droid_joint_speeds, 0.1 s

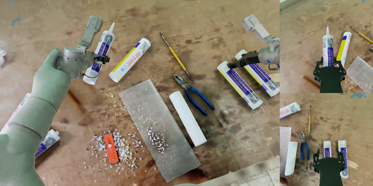R joints 55 69 -51 -80 54 63 32, 517 -406 120, 41 24 -88, 36 -93 -9, 70. L joints -92 20 113 -54 -105 38 -1, 663 95 102, 49 -30 -82, -52 -86 1, 45. Camera 125 61 1048, 35 -8 -93, -23 -97 0

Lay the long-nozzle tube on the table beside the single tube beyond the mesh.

[0.00, 0.00, 0.00, 0.00, 0.00, 0.00, 0.00, 0.00, 0.46, -0.42, -0.18, 0.87, 0.61, -0.09, -0.51, 0.52]
